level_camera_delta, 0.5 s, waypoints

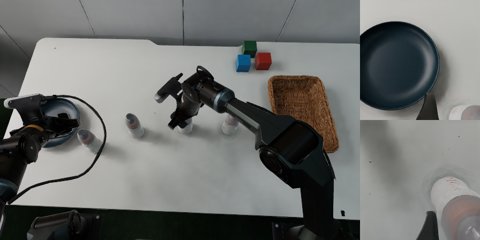R 1 744 355, -14 98 12, 65 1 76, 61. L -361 639 290, -13 76 64, 98 0 19, 61. Camera 858, -2 91 41, 100 2 0

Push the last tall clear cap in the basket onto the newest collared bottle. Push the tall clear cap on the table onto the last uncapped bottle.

R514453495503503502501 L500500500500500500501
